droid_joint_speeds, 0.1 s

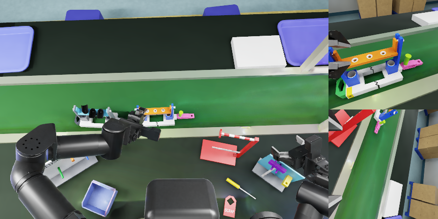R joints 23 -20 -42 -133 1 54 65, 354 -427 252, 75 33 -57, 40 -92 -1, 107. L joints -86 48 -120 -118 16 47 3, 508 140 165, 67 -27 -69, -66 20 -72, 27. Camera 76 23 1252, 38 2 -92, 1 -100 -2

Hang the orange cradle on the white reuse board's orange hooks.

[0.00, 0.00, 0.00, 0.00, 0.00, 0.00, 0.00, 0.00, 0.53, -0.11, 0.04, 0.07, -0.30, 0.12, 0.96, 0.76]
